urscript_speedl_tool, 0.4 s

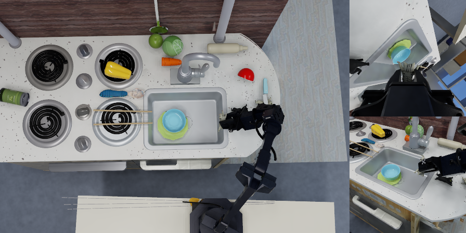R 143 1252 223, -80 59 -7, -36 -57 -74, 22. Camera 1321, -1 98 19, 100 1 0

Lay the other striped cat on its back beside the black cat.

speedl(in_tool([0.054, -0.001, -0.068, 0.42, -1.08, -0.66]), a=5)
rq_move(184)
